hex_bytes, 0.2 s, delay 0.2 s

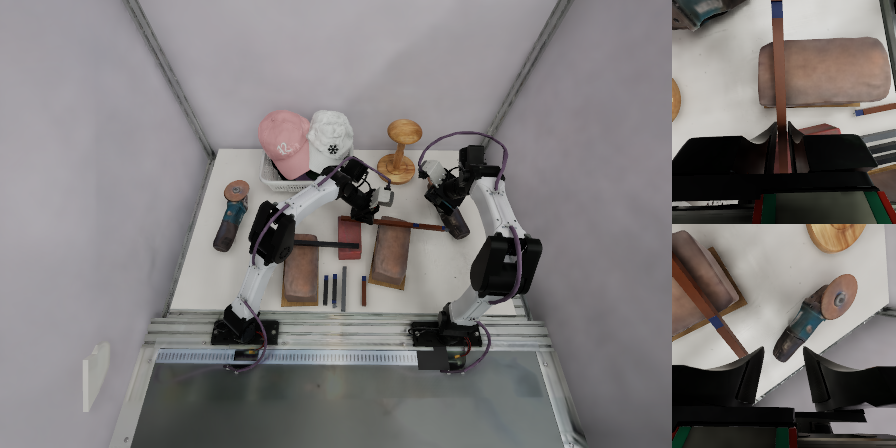R 341 800 556, -22 88 43, 58 -24 78, 61. L 112 865 531, 71 68 -16, -21 -2 -98, 14. Camera 964, -1 86 51, 100 1 0

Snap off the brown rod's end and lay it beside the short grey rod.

87E7477948E38616927A2801807801800800800FFF
